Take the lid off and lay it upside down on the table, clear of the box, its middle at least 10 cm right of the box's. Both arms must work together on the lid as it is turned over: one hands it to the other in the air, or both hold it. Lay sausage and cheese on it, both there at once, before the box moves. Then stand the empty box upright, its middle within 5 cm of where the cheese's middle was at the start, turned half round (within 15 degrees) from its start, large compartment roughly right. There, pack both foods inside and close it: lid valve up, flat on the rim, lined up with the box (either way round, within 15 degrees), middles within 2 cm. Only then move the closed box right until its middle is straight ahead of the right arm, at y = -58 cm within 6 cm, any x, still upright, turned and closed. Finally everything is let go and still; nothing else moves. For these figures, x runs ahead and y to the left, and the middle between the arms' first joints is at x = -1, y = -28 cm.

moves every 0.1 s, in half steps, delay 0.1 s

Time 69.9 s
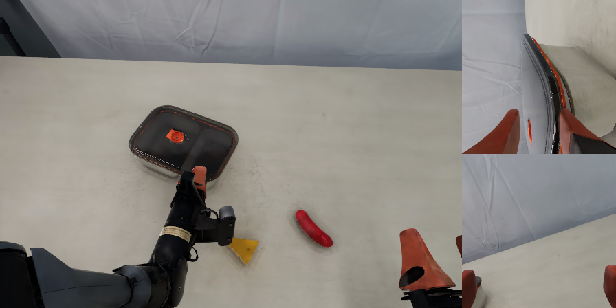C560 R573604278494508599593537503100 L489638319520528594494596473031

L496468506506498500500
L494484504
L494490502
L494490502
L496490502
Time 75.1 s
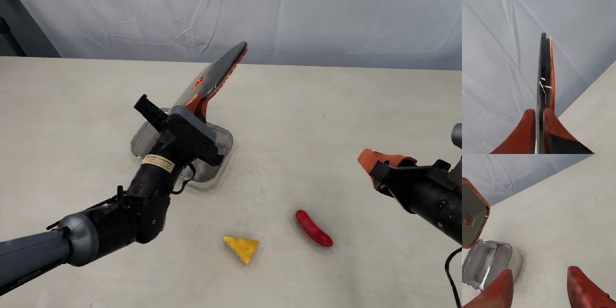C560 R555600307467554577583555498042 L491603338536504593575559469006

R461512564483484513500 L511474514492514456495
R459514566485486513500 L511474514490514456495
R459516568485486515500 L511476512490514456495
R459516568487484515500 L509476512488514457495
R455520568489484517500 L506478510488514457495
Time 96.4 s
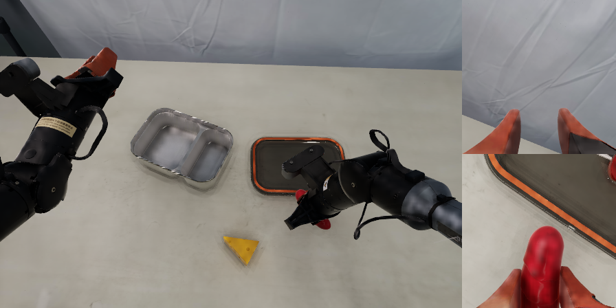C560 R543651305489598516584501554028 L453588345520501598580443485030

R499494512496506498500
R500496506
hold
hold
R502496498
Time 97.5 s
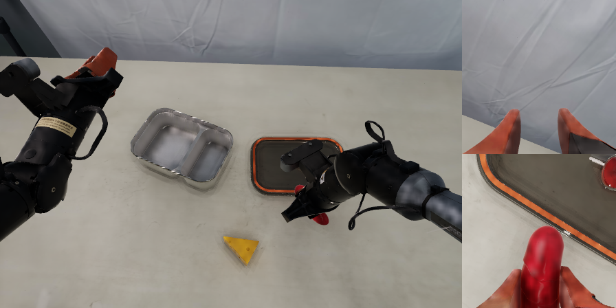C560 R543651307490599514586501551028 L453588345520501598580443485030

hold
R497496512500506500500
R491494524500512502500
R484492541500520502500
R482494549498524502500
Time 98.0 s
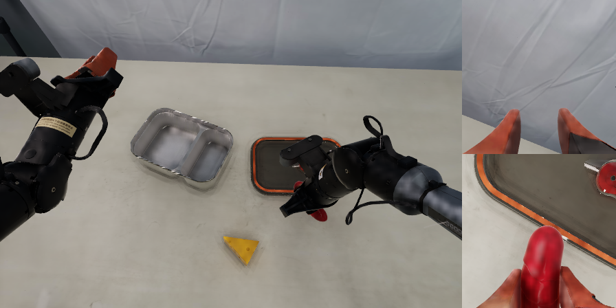C560 R542650309491598515588501548028 L453588345520501598580443485030

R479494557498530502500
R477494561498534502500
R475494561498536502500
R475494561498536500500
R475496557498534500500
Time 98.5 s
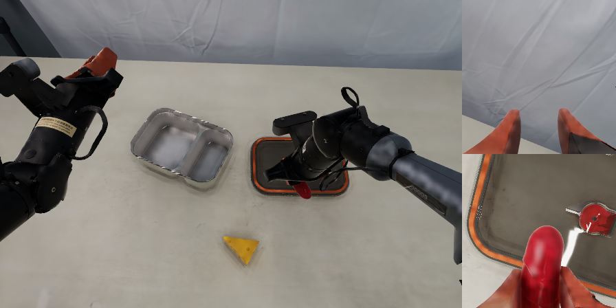C560 R537648322493598516596503527028 L453588345520501598580443485030

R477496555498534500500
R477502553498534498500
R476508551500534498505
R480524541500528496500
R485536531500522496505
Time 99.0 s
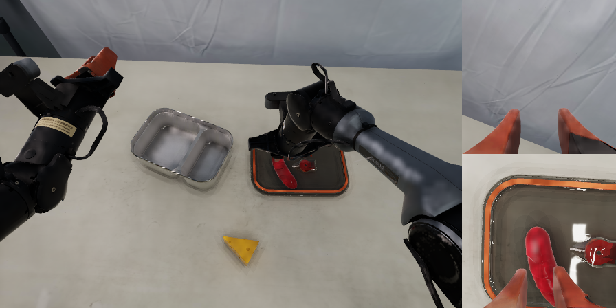C560 R532648334497598517600502504020 L453588345520501598580443485030

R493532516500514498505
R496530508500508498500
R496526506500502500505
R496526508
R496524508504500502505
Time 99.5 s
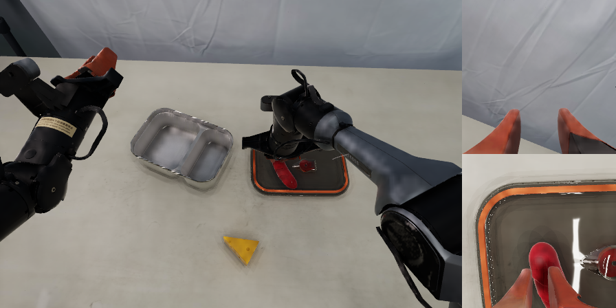C560 R530655336501599515600499496012 L453588345520501598580443485030

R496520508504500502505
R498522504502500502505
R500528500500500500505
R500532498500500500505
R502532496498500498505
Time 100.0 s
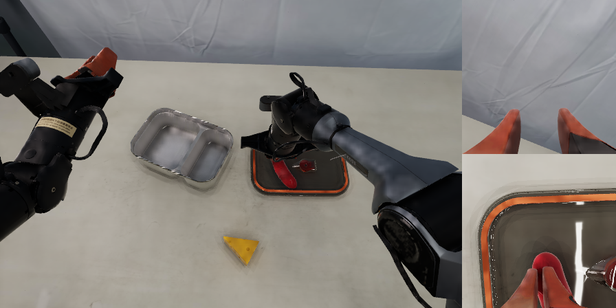C560 R530656338500598519600501496004 L453588345520501598580443485030

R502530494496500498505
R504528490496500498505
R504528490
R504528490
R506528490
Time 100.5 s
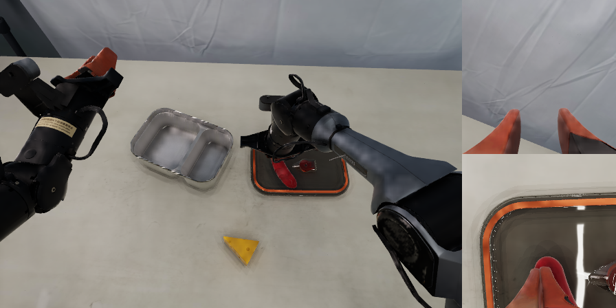C560 R529656339500598520600501495000 L453588345520501598580443485030

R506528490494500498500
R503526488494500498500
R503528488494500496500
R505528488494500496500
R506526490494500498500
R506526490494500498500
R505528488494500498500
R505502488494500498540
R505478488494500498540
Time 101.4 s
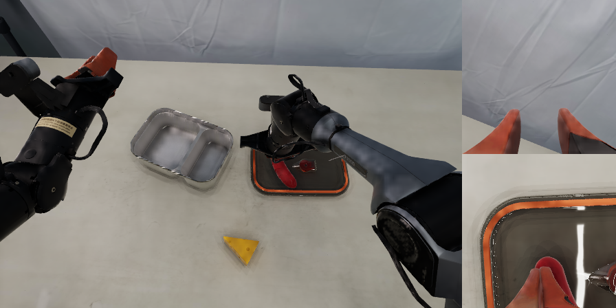C560 R529656339499598520600502495013 L453588345520501598580443485030

R505460480492498496540
R501442476494496498539
R492440468498490500526
R482448457498484500510
R473472437496476500500
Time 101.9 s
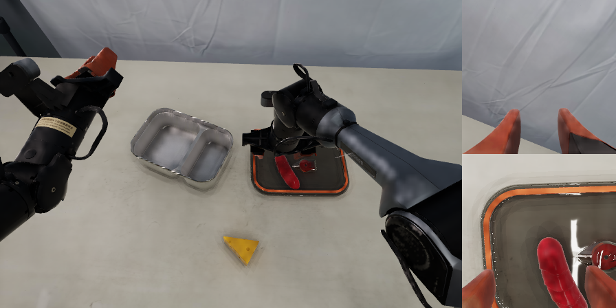C560 R530649335502599517600499497071 L453588345520501598580443485030

R466490420494470498500
R466500414494466500500
R464502414494466500500
R460500418498466504500
R460498420500466506500
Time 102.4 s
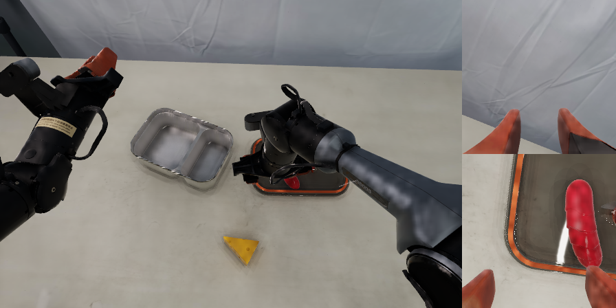C560 R524648318502599511598496519071 L453588345520501598580443485030

R462496420500464506500
R462494418502464506500
R466492418502464508500
R468490417504464508500
R472490415504462508500
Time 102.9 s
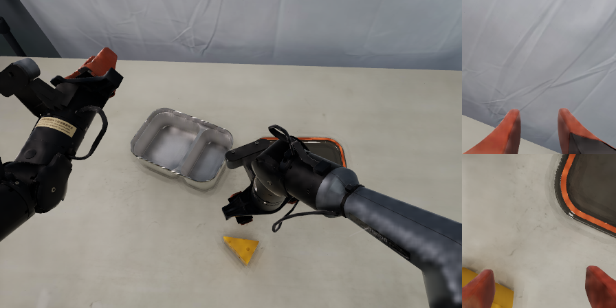C560 R519648302498599511591497540071 L453588345520501598580443485030

R474492415506460508500
R476502427506464510500
R479510441504470510500
R482528465504480508500
R483538481504486506500
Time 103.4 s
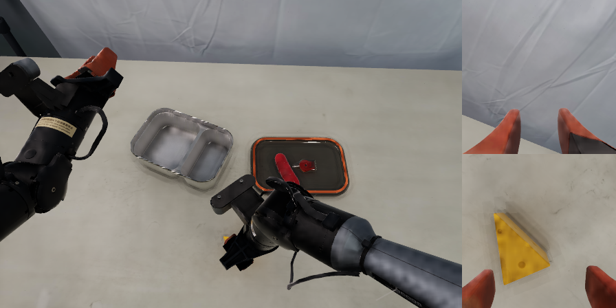C560 R515649286492599512578499562071 L453588345520501598580443485030

R486540491504492506500
R490540496502494504500
R492538498
R494532500
R494528500
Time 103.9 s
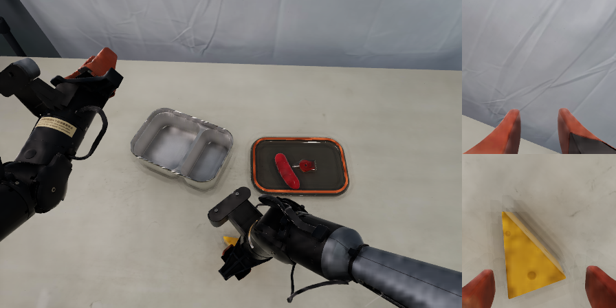C560 R513655286490599513577499564071 L453588345520501598580443485030

R496524500
R496524500
R496524498
R496522498
R498516498
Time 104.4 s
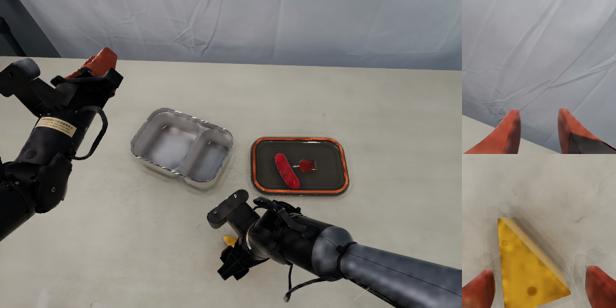C560 R512659286490599513577499564071 L453588345520501598580443485030

R498510498
R500508498
R500506496
R500506496
R500508496
R500506498
R500506496
R500506496
R500506496
R498506498
R498506498
R500506498
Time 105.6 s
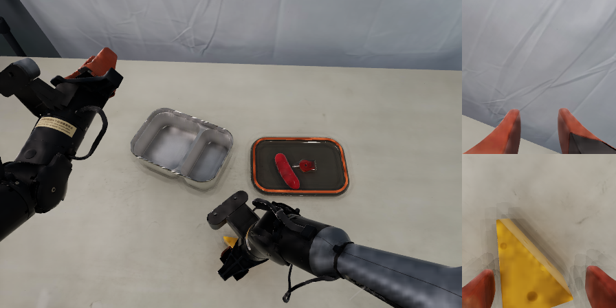C560 R512660287490599514576499565071 L453588345520501598580443485030

R500504498
R500504498
R500504498
R500504498
R500504498
R500504498
R500504496
R500504498
R500502498
hold
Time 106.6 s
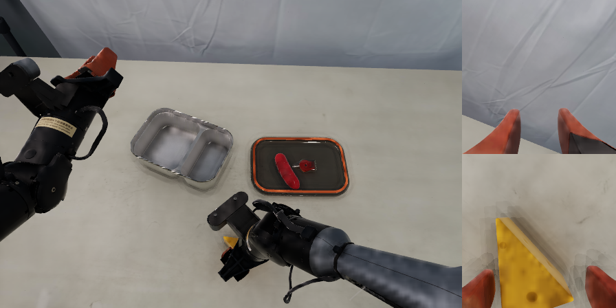C560 R513660286490599514576499565071 L453588345520501598580443485030

hold
R498502498498500502495
R498502498498500502495
R498502498500500500490
R500500500500502500490
R500500500500502500490
R500500500500502500490
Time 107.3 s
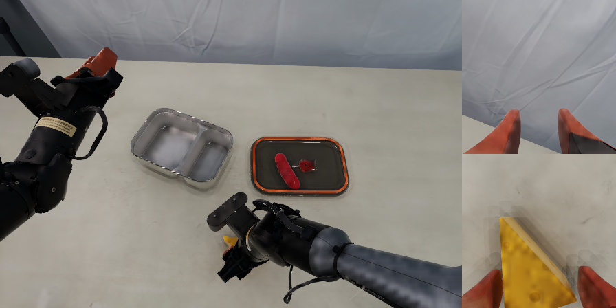C560 R512660286489599513575500566056 L453588345520501598580443485030

R500500500500502500490
R500500500500502500490
R500500500500502500490
R502500502500502500490
R500500502500502500490
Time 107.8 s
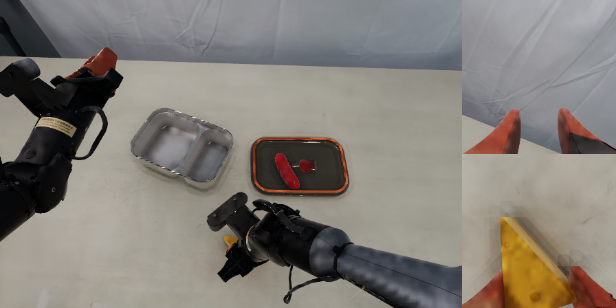C560 R512660286489599513576500565045 L453588345520501598580443485030

R500500500500500500495
R500500500500500500495
R504474506500504500495
R509448512500508500505
R521438523498518498500
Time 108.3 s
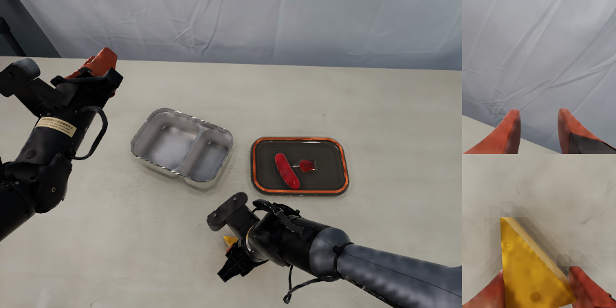C560 R512659286489599513576500565045 L453588345520501598580443485030

R532436539498526496500
R534454540498528496500
R532468535500522498500
R525478529500518498500
R519480525502514498500
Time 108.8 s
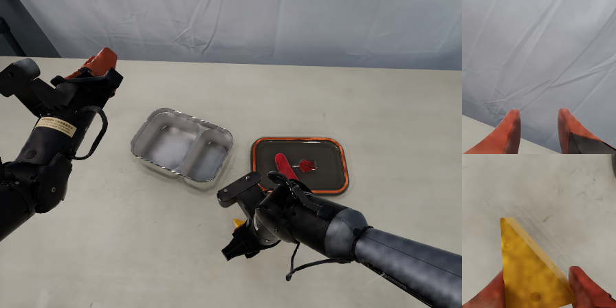C560 R517652291493599512585500553045 L453588345520501598580443485030

R515480523502512498500
R517484521502510498500
R517486521500510498500
R517486521500510498500
R515488515500508498500
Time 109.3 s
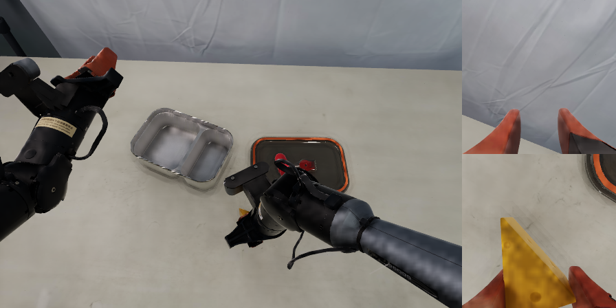C560 R519650295494599513589500546045 L453588345520501598580443485030

R510492510
R508494506
R506494506
R506494508
R506494508
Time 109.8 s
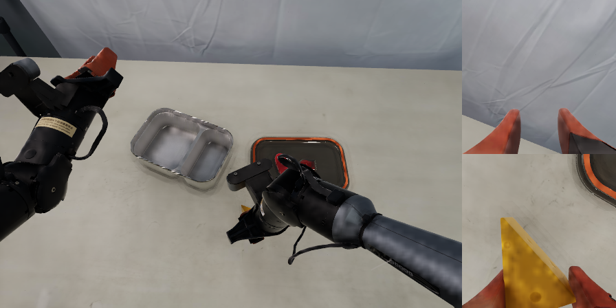C560 R519650296494599513590500545045 L453588345520501598580443485030

R506496506
R506498504
R506498504
R506498504
R506498504
R506498504
R504498504
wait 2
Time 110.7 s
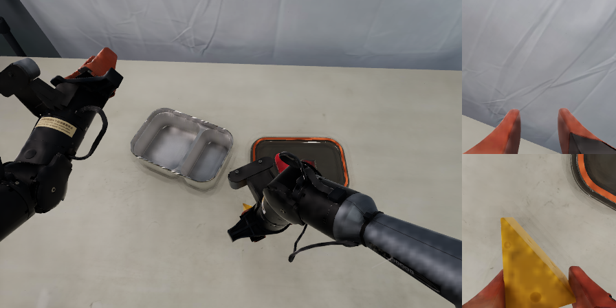C560 R520649296495599513590499544045 L453588345520501598580443485030

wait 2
R517494521502516500500
R534490542502530500500
R549486560502542500500
R553488566500546500500
R557488563500548500500
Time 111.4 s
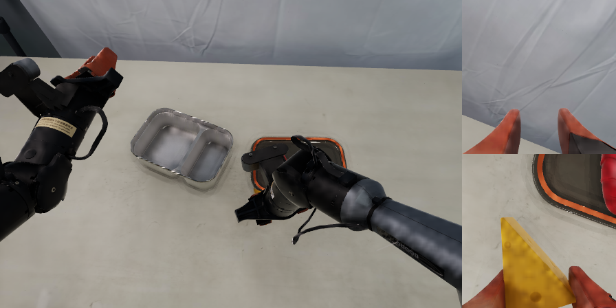C560 R526647304497599515596499528045 L453588345520501598580443485030

R557488563502548500500
R559488559502548502500
R561488559504548502500
R565492555502548502500
R567494553502550502500
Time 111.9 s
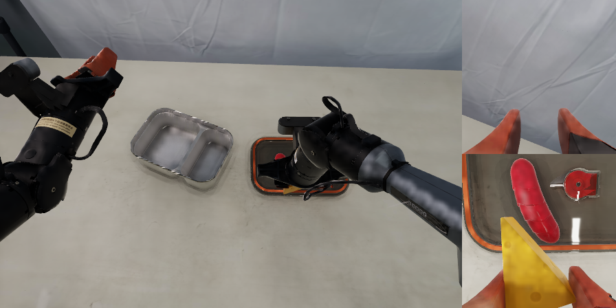C560 R539644318502599517600499490045 L453588345520501598580443485030

R570498549502550502500
R570500547502550502500
R570512541500548502500
R566522535500546500500
R543518520500530500500
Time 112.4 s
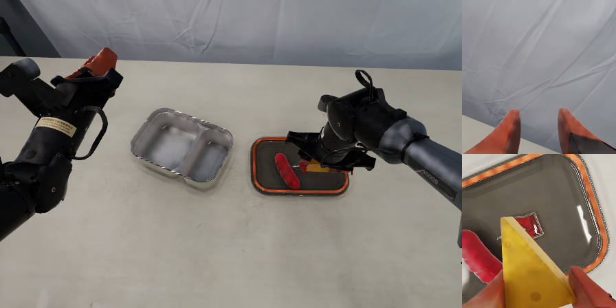C560 R552645327507598517591501459045 L453588345520501598580443485030

R529528513500520500500
R519534511500514500500
R514536509500510500500
R510536508502506502500
R504534504
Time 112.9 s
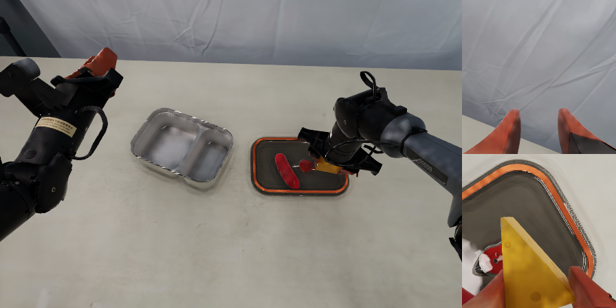C560 R559651329510599514584499446045 L453588345520501598580443485030

R502532502
R500528502
R500524502
R500522502
R500522500
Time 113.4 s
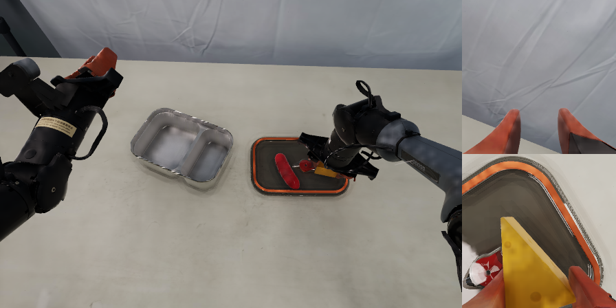C560 R559656329509599514584500446045 L453588345520501598580443485030

R500522500500502500500
R500516500
R500514500
R498514500
R498512500
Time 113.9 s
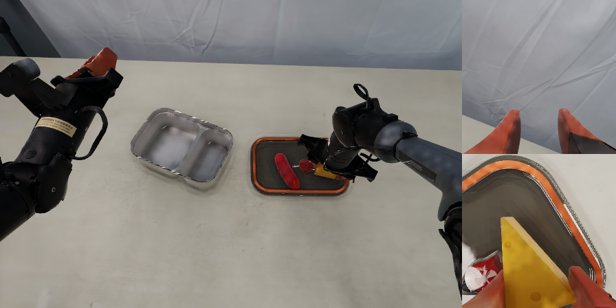C560 R560658329510599513583499445045 L453588345520501598580443485030

R496508500
R496504502
R496504502
R496504502
R496502502
R496502502
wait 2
